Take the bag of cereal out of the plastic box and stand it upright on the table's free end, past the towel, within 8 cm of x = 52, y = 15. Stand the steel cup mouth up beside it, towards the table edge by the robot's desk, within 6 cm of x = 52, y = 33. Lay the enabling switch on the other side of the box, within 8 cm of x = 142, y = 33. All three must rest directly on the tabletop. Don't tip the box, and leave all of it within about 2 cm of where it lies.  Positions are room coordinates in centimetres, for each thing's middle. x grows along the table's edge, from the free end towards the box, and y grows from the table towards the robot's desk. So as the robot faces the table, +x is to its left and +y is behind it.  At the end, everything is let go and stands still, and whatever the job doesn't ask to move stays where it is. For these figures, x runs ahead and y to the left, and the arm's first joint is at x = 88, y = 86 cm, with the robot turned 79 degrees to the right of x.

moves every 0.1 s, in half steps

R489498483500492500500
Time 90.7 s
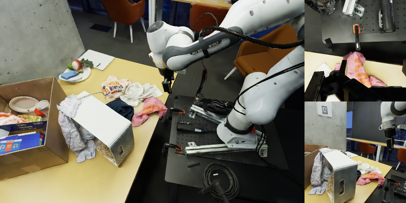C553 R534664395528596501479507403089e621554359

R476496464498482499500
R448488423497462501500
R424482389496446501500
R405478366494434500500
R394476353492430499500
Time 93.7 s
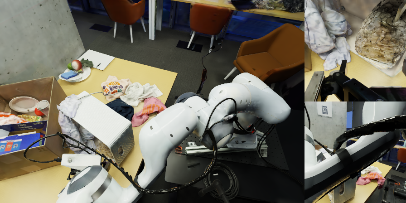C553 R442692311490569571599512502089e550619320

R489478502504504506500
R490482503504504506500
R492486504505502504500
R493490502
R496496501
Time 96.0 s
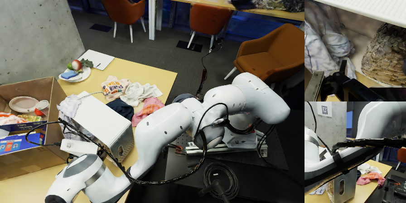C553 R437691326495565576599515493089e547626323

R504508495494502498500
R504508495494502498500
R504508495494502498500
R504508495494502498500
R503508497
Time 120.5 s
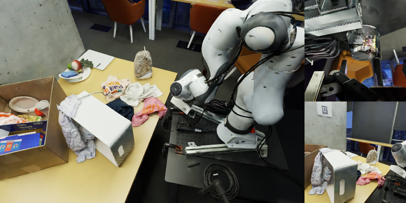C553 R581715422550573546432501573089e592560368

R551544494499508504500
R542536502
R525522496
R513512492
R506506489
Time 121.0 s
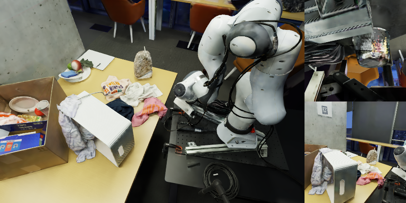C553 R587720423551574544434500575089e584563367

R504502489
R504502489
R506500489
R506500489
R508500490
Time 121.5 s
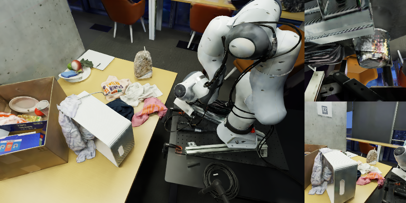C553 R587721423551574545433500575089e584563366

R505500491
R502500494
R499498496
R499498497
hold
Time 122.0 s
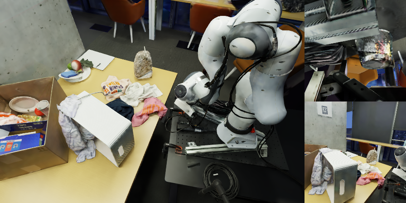C553 R588721422550574544433501574089e584563366

hold
hold
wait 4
R500504506
R501508511
R501510511
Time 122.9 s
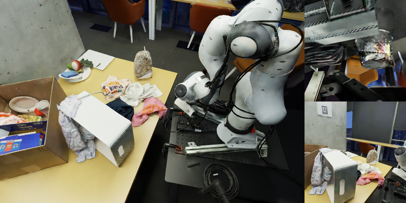C553 R588721422550575544433501575089e585563366

R499514515
R500518519e448526474
R499518521e441528469
R498520523
R499522521
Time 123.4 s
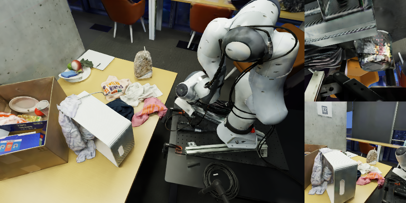C553 R588722423549576544434499575089e581564364

R499520521
R501520522e430542457
R501520522e428546452
R501518522501496496500
R503520522500492494500
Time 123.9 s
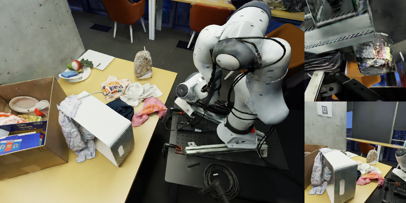C553 R589725424549576544435497576089e574568360

R507520523499492491500
R507518522498494493500e434554452
R505518523498496493500e434558447
R506518525498492493500
R507518523499490491500
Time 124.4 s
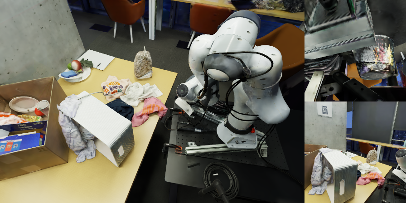C553 R590727426549576543436497577089e567574355

R511518523497490490500
R511518523497492490500e445558462
R507518522496492492500e450556462
R507518522496490492500
R511518523497488490500
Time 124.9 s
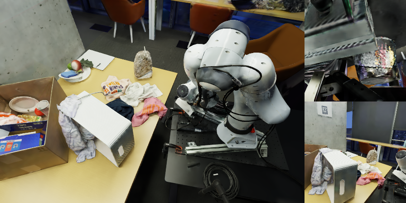C553 R591730427549576543437497577089e562579351

R512516521497490490500
R509514518496490492500e466544476
R504512514496490492500e471538479
R502510511496490492500
R501508509496490492500
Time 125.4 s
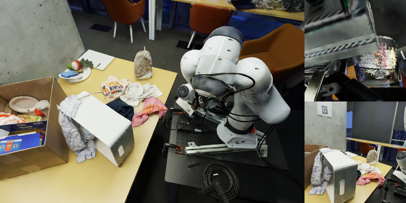C553 R592731429549575544436496577089e558583348

R502508507494490492500
R500508506494490494500
R500508506496492494500
R501506504496492494500
R501504504498494495500
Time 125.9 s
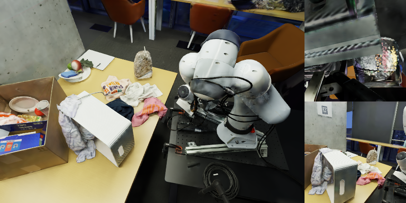C553 R593731429550575544434499575089e557585347

R497502503
R494500504
R495500502
R497498501
R500498500
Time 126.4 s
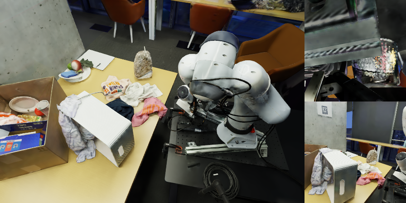C553 R592732430550574545433500574089e556586347

hold
hold
R500498500500502500460
R500498500500502500460
R500498500500502500460
R500498500500502500460
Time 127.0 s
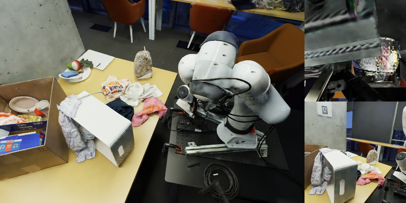C553 R592732430550574545433500574074e556586347

R500498500500502500460
R502498501500502500460
R503498499500502500460
hold
hold
hold
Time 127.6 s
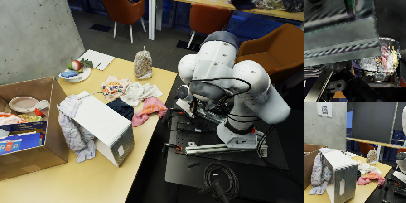C553 R592732430550574545433500574074e556586347

hold
hold
hold
hold
hold
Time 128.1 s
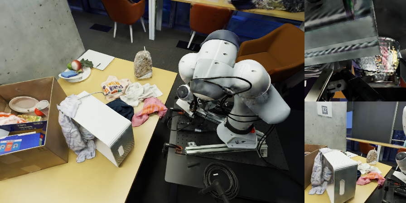C553 R592731430550574544434500575074e557585348

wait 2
R497490497
R491480495
R477454486
R465432478
R446422479493488496490e601408476
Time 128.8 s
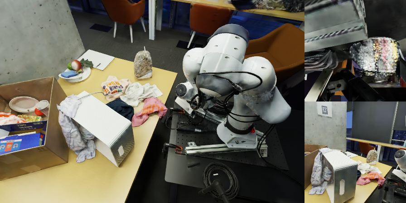C553 R590725430551573546434499575074e563579347

R436422482487480494490e608410488
R420434498480468485490
R409442517474458478490
R402452538470446471490
R399456554469440466490
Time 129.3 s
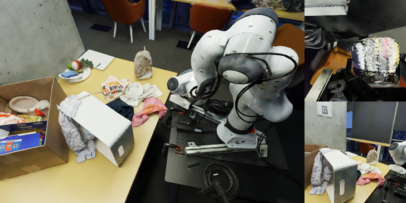C553 R576714432550573547421517559074e575568349

R413468563466430459490
R425482565462424451490
R437492565460418444490
R444500565460414439490
R446506566461410436490
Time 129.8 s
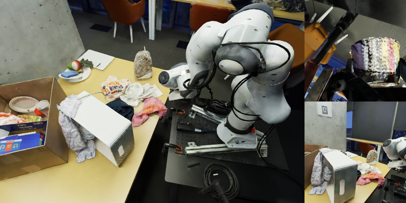C553 R564711442549572550415551510074e575568356

R447510568461410434490
R447516568462408432490
R447520568462410432490
R447526568461410429490
R445532568462412427490
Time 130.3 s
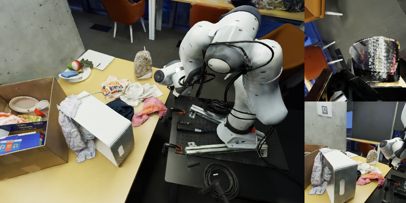C553 R557711453547568556449573454074e569572362

R445540568460412427490
R444546565460414425490
R444554565461414423490
R442560565462416421490
R442566565460418421490
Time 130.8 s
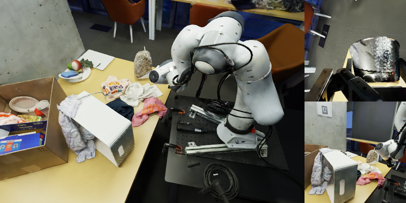C553 R549715465546564562512564425074e562580369

R440572564460418419490
R440578564460420419490
R439582561460420419490
R439584559462422421490
R441586556463424424490
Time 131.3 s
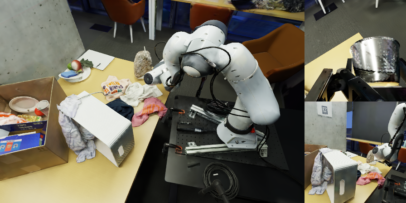C553 R542723477545559567569524432074e555591377

R450584540473442442490
R460584524481458457490
R470580509490472475490
R475578498494480485490
R479568493497486490490
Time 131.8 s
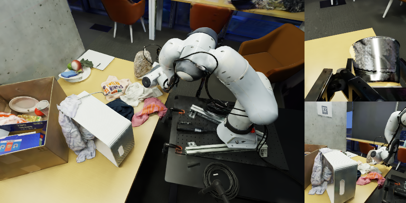C553 R539731482545556570583503445074e551600381

R481562489496488492490
R482552490498490495490
R482546490497490497490
R485540488497492497490e492524510
R486540487497492497490
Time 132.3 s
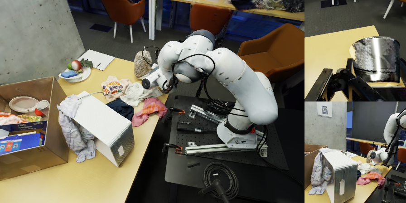C553 R538733483544555571584502446074e550602381

R487538487497492497490
R488538485497492497490
R489532488497492497490
R492526493
R494516498
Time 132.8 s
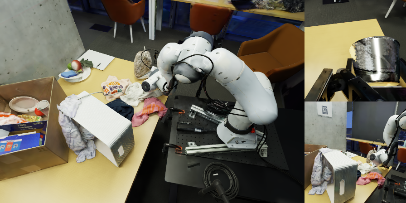C553 R537738481543556571586499449074e549604382

R497506501
hold
hold
hold
hold
